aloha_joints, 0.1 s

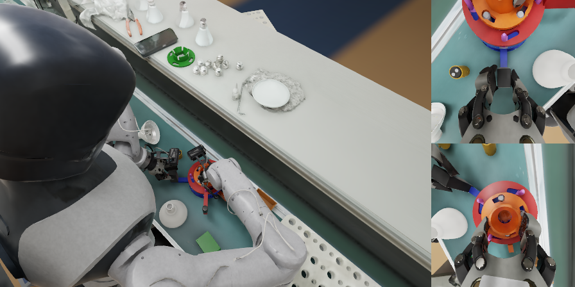R joints -13 -55 -13 -99 -25 -5 41, 366 -6 93, 11 48 -87, 97 -23 -1, 67. L joints 166 73 -105 -122 -28 30 38, 269 105 72, 40 -46 -79, -75 -66 0, 26. Camera 64 -334 1065, 38 35 -85, 68 -74 0
[2.905, 1.281, -1.830, -2.124, -0.497, 0.529, 0.657, 0.22, -0.227, -0.951, -0.220, -1.721, -0.439, -0.095, 0.715, 0.55]

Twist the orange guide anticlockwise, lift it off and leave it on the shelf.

[2.905, 1.281, -1.830, -2.124, -0.497, 0.529, 0.657, 0.00, -0.215, -0.943, -0.214, -1.741, -0.429, -0.089, 0.727, 0.21]
